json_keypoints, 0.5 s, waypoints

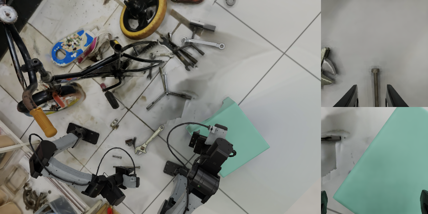R 274 -352 294, 44 0 -90, 3 -100 1, 98. L -63 -66 96, 18 -39 -90, -94 -34 -5, 29. Camera 365 -247 1096, -6 15 -99, 32 -93 -16
{"right": {"points": [221.7, -352.0, 402.4, 272.4, -292.5, 293.8, 275.5, -410.6, 294.8]}, "left": {"points": [-84.7, -19.0, 204.5, -85.8, -74.4, 95.3, -39.6, -58.0, 97.5]}}

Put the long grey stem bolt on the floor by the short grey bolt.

{"right": {"points": [221.7, -352.0, 402.6, 272.5, -292.5, 294.1, 275.6, -410.6, 295.1]}, "left": {"points": [-86.0, -25.8, 243.4, -88.8, -89.5, 138.8, -42.2, -72.8, 139.1]}}
